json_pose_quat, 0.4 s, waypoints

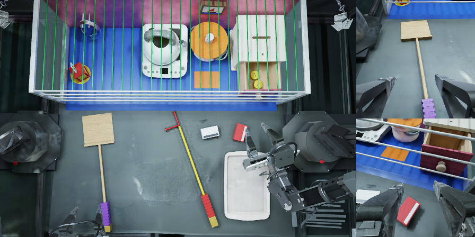R 35 -248 118, 88 27 -39, 30 -95 3, 43. L -197 241 112, 81 3 -58, 3 -100 -2, 53. Camera -1 -7 853, 9 -2 -100, 0 -100 2
{"right": {"position": [0.035, -0.248, 0.118], "rotation": [0.071, -0.822, -0.137, -0.549], "gripper": 0.043}, "left": {"position": [-0.197, 0.241, 0.112], "rotation": [0.015, -0.890, -0.006, -0.456], "gripper": 0.053}}

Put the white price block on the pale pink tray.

{"right": {"position": [0.010, -0.208, 0.112], "rotation": [0.120, -0.854, -0.309, -0.400], "gripper": 0.057}, "left": {"rotation": [0.016, -0.890, -0.006, -0.456], "gripper": 0.054}}
